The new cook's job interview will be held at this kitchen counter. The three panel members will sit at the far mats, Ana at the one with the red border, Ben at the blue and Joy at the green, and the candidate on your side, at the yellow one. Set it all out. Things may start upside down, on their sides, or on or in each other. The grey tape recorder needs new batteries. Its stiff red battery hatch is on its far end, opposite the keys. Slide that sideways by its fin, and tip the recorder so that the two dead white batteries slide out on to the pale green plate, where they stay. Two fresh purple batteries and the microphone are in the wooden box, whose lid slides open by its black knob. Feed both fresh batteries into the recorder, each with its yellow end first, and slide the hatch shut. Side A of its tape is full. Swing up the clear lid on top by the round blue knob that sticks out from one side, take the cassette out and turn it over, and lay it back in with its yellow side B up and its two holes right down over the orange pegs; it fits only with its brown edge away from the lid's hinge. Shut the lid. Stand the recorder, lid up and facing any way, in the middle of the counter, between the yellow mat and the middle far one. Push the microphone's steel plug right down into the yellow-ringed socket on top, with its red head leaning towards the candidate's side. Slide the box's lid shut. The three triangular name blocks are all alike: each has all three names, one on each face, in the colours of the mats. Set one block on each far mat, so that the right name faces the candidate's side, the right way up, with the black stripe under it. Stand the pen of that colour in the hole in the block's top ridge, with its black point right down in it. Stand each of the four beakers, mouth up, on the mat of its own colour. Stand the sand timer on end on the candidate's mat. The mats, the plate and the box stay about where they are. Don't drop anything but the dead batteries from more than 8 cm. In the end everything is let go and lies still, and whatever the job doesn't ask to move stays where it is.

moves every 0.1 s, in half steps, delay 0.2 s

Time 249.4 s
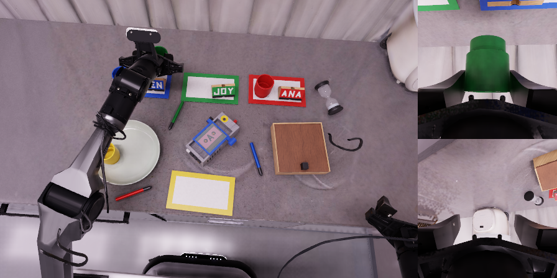C570 R603644264541564565416500554084 L468658372511560579401500513054

L590534501504522497490
L576526498504518495490
L572534499504520497490
L564536500504518497490
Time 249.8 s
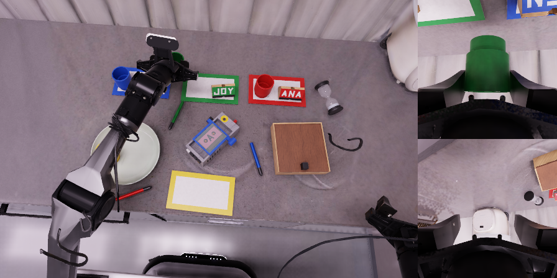C570 R603644264541564565416500554084 L479663371518561577403500523054

L557534501504516497490
L547534500502512496490
L538530500500510496490
L526514501503506495490
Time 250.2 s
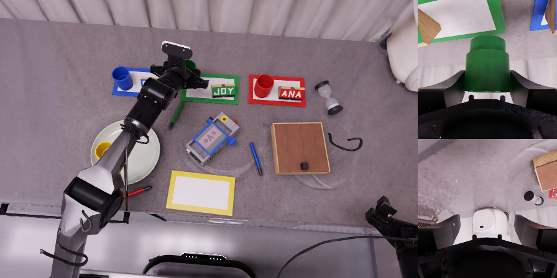C570 R603644264541564565416500554084 L487671371524563574405499531054

L521502501503504495490
L519494502505504494490
L517494501505504494490
L517494501503502493490
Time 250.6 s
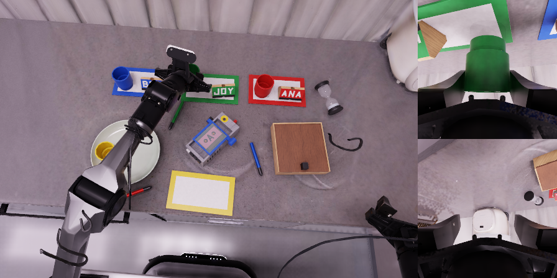C570 R603644264541564565416500554084 L488674371525564573406499533054

L515506501503502493490
L513516502503502495490
L510520502
L508518502
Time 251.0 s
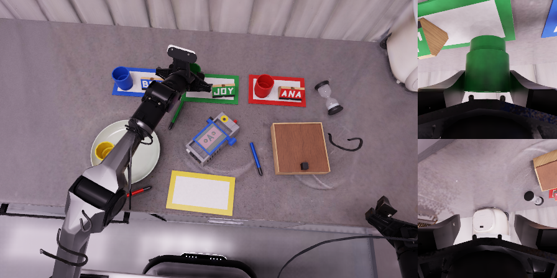C570 R603644264541564565416500554084 L489675371527562574406500534054

L507518499
L505518498
L505516498
L504510500
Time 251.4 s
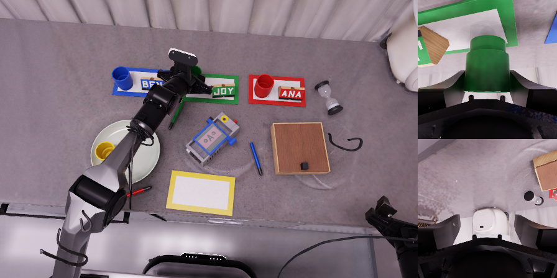C570 R603644264541564565416500554084 L490678371528562574406500535054

L504510500
L503512499
L503508499
L503504499
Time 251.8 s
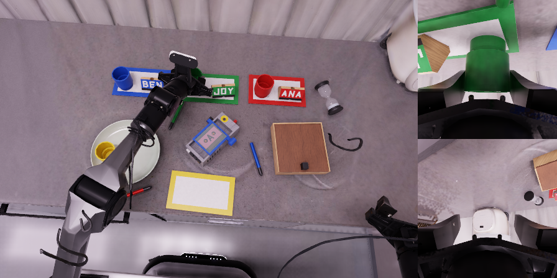C570 R603644264541564565416500554084 L490680371528562574406501535054

L501504498
L501504498
L501504498
L501504498
L501504498
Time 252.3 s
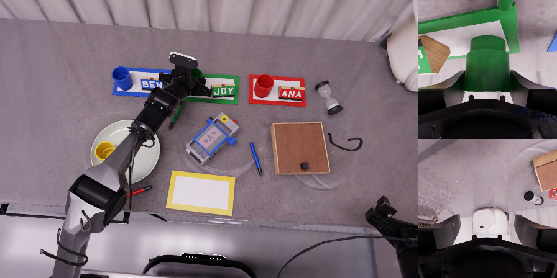C570 R603644264541564565416500554084 L490680371529561574406501535054

L501504498
L501504498
hold
hold
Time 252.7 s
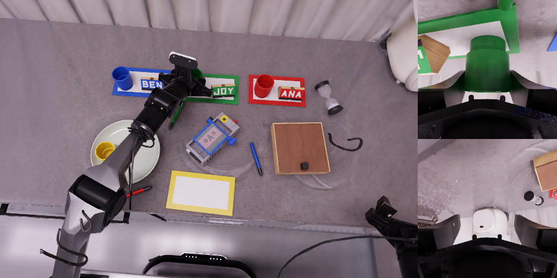C570 R603644264541564565416500554084 L490680371529561574406501535054

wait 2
L501504498497500501527
L501504498497500501527
L501502498497500501522
hold
L498496504
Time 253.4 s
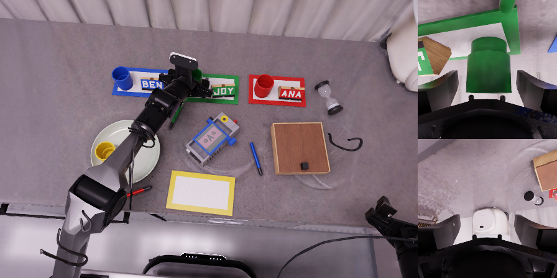C570 R603644264541564565416500554084 L491681370529561574406501535077

L498494504
L498492504
L496488498
L494482493
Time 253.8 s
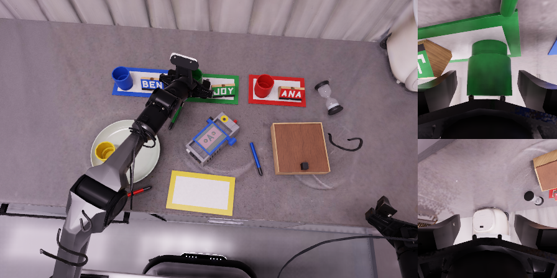C570 R603644264541564565416500554084 L491681370528562573406501535079

L491478482
L488474474
L485468466
L485460462
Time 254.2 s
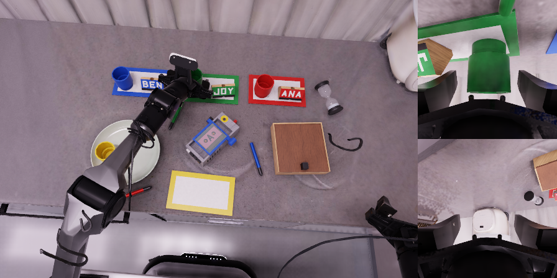C570 R603644264541564565416500554084 L490680369528563573406501535079

L485460457504502502500
L486460456
L482470445498510508500
L477480436494516513500
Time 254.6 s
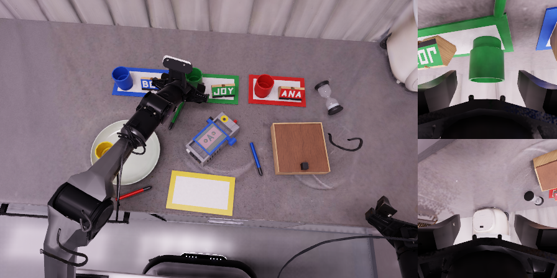C570 R603644264541564565416500554084 L487674362528563572406501534079

L465488430490518515500
L450498428486518516500
L440506430484516515500
L455512454488510512500
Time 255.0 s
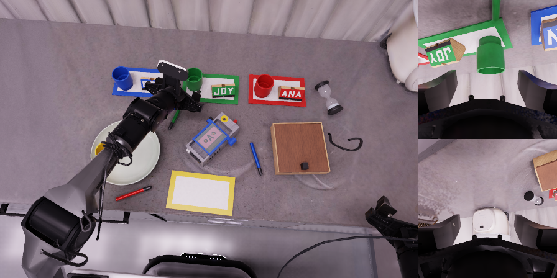C570 R603644264541564565416500554084 L484668352530566569409497542079

L455516454489510510500
L450520447486510511500
L440522434483514512500
L453522449484510510500
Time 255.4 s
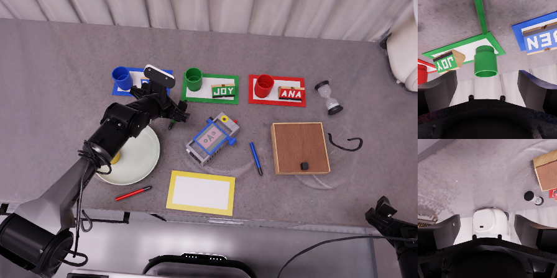C570 R603644264541564565416500554084 L475666343530571564413494548079

L452524448485512508500
L447528444482514509500
L441532432480518510500
L456532448480512508500
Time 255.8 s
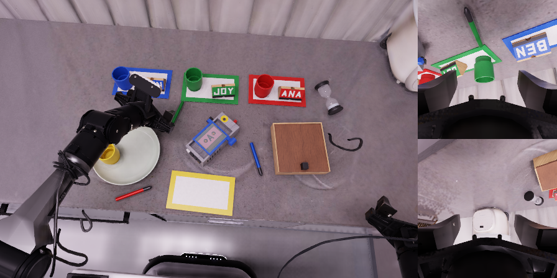C570 R603644264541564565416500554084 L467664335531575559416492554079

L456534448481514507500
L450538441480516506500
L444540431477520507500
L459538447478514505500
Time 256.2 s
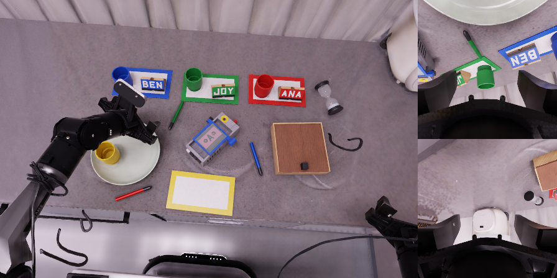C570 R603644264541564565416500554084 L458662327532578554421490561079

L459540445477516502500
L456542439475520501500
L448544429474526503500
L465542443476520500500
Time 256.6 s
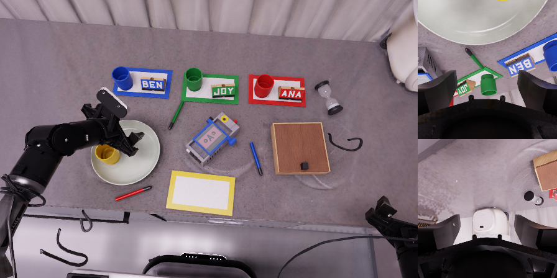C570 R603644264541564565416500554084 L449661320533581548427490567079

L463542447477520498500
L459544447476520495500
L457546446476520495500
L469544452477518493500
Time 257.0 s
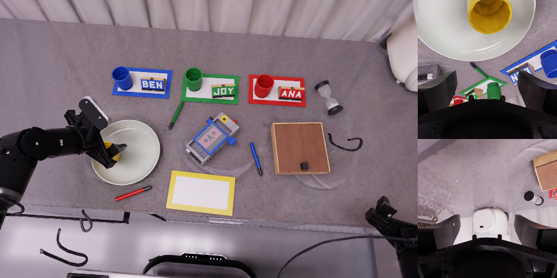C570 R603644264541564565416500554084 L439661313534584542434489575079

L480548464477514492500
L488552470477512489500
L492554474477510489500
L496552476476508486500
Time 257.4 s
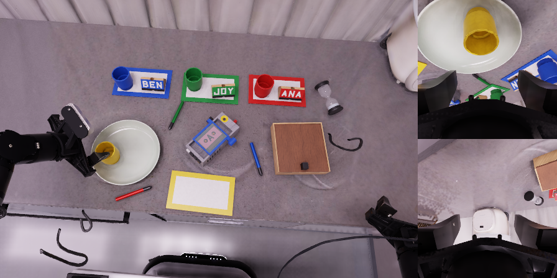C570 R603644264541564565416500554084 L430661309535585539440488579079

L502554477476508486500
L506554478476506486500
L511558481474506485500
L513562482472504484500
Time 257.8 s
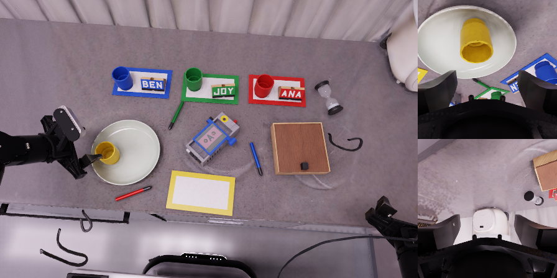C570 R603644264541564565416500554084 L426662308535585539442487581079

L514564480471504482500
L516558481473504483500
L521554479473504483500
L524550478475504484500
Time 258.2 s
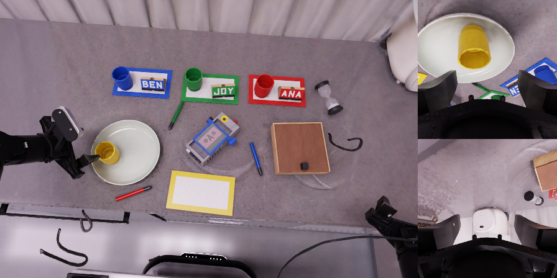C570 R603644264541564565416500554084 L424664308535586537443488581079

L526548479475504484500
L526546479475504484500
L526546479475504484500
L520538481480504486500
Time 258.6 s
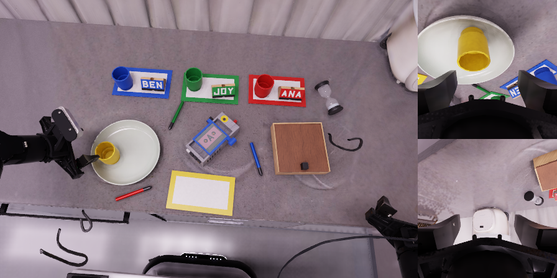C570 R603644264541564565416500554084 L424665308536586536443490581079

L513524486488502492500
L506510492494502495500
L504504495
hold
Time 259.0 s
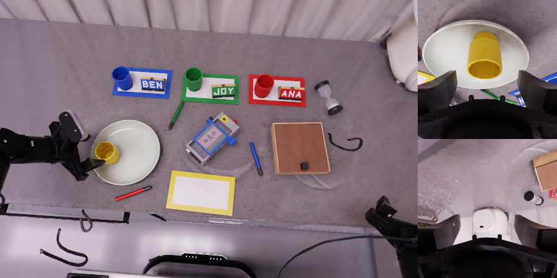C570 R603644264541564565416500554084 L426670306541587528443500582079

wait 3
L506508507502500501500
L509516513504500502500
L512526517
L516530518
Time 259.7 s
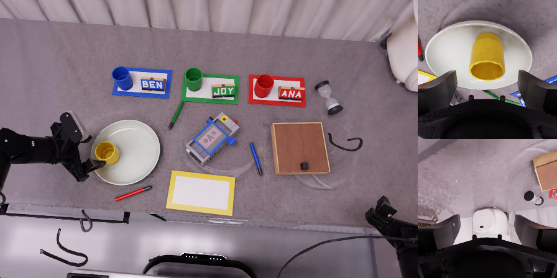C570 R603644264541564565416500554084 L427671306542587527444502583079

L516532518
L516532517
L516532517
L516532518
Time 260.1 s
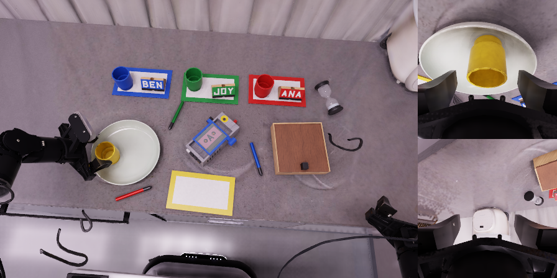C570 R603644264541564565416500554084 L429676307542587526444502583079

L513530515
L509528509502498501500
L506518507
L504508506
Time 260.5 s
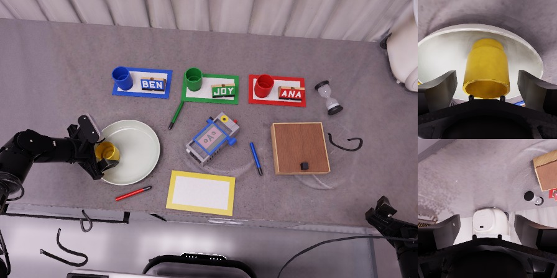C570 R603644264541564565416500554084 L432681309542587526444502583079

L502500505
L500498504
hold
hold
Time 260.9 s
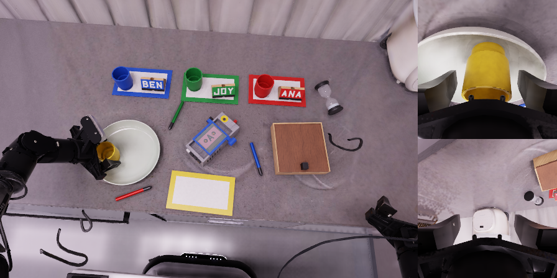C570 R603644264541564565416500554084 L432683309543587526443503582079

L501500503501500503460
L500500500501500503460
L500498500499500502460
L497498501499500502460
L497500501500500500460
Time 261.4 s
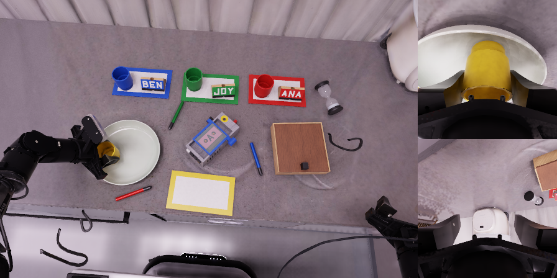C570 R603644264541564565416500554084 L433683309542587527443502582054

L497498501502500501460
L497484496497500501490
L499468493
L499458497
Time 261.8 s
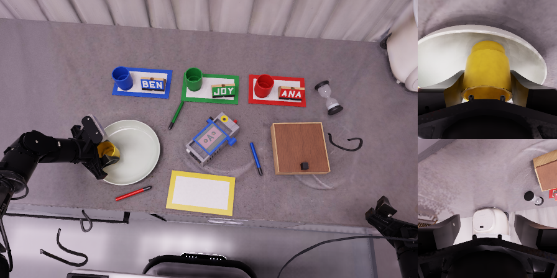C570 R603644264541564565416500554084 L433683309542587527443502582054

L502454501503502499490
L503466504
L504478502
L503486499
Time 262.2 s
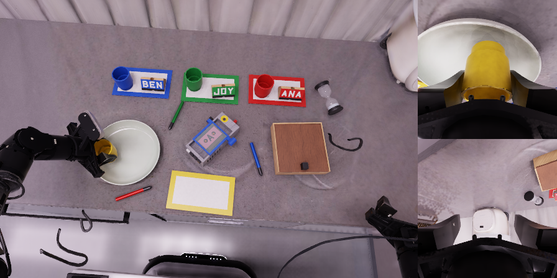C570 R603644264541564565416500554084 L432679310541587526443502582054

L503488499
L503488499
L503488499
L502488501
L502492501
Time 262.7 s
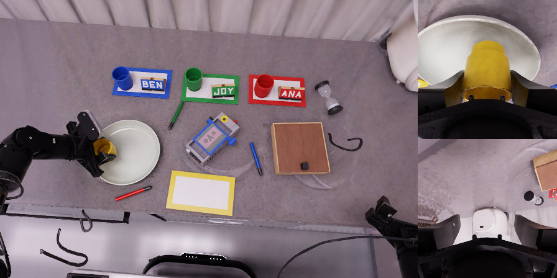C570 R603644264541564565416500554084 L432678310541587527443502582054

L502496501
hold
hold
hold
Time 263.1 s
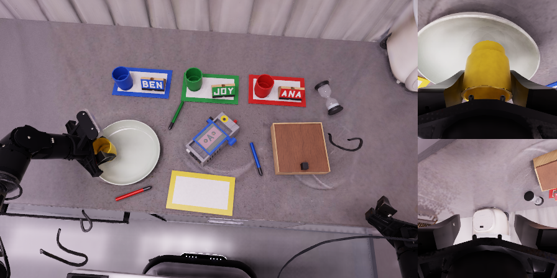C570 R603644264541564565416500554084 L432677310541587527444501583054

L515492492498500499490
L530486483494500499490
L553476477494504499490
L567470472494508499490
L563472475496510500490
L567476476497510501490
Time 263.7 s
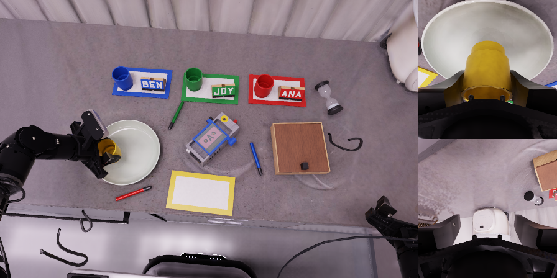C570 R603644264541564565416500554084 L438674307543587525445504583054

L571480476501510503490
L576480474501512503490
L552486483501508503490
L554492484502508501490
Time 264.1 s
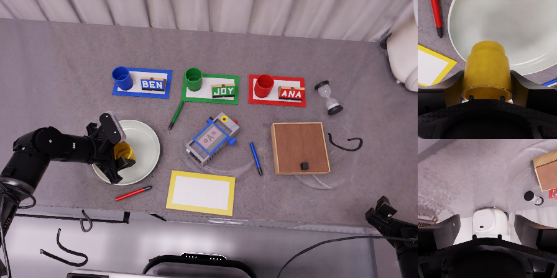C570 R603644264541564565416500554084 L450669303544587520450505586054

L561498483502510501490
L575500478504512502490
L557500487504508502490
L557502492505506503490
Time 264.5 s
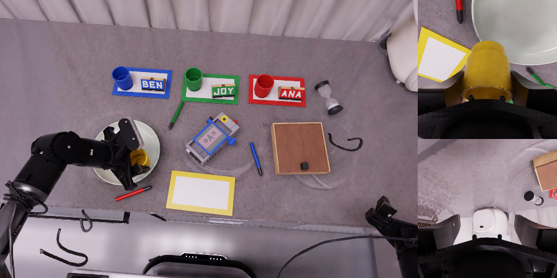C570 R603644264541564565416500554084 L461667298545588516456506590054

L564502491506508501490
L578506486506510501490
L561508493506506501490
L562512496505506503490
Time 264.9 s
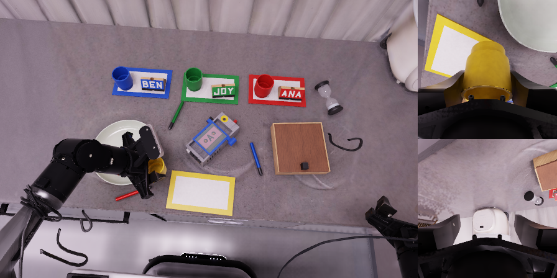C570 R603644264541564565416500554084 L471667293546588513462506592054

L567514494506508501490
L579516491506510501490
L562514496506506501490
L563514497508508502490
